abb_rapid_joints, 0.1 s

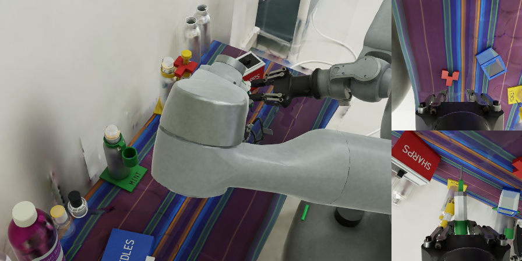R joints -9 30 -75 133 -126 9 -70, 424 -132 159, 89 15 -42, -30 89 -34, 25. L joints -51 -62 104 -107 104 -28 -18, 392 -4 132, 0 -37 -93, 100 -2 0, 35. Camera 141 676 1068, 29 -55 -78, -89 -46 0
T_ROB_R: MoveAbsJ [-9.1,30.4,-74.9,132.7,-126.3,8.9,-70.1], vmax, fine, tool0;
T_ROB_R: g_MoveTo 24.8;
T_ROB_L: MoveAbsJ [-50.7,-61.6,104.4,-106.9,103.6,-27.6,-17.8], vmax, fine, tool0;
T_ROB_L: g_MoveTo 35.2;

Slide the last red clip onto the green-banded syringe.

T_ROB_R: MoveAbsJ [-11.4,28.3,-73.5,133.3,-127.0,11.4,-69.2], vmax, fine, tool0;
T_ROB_R: g_MoveTo 0.0;
T_ROB_L: MoveAbsJ [-47.4,-68.5,104.1,-103.3,104.1,-29.4,-17.1], vmax, fine, tool0;
T_ROB_L: g_MoveTo 36.3;
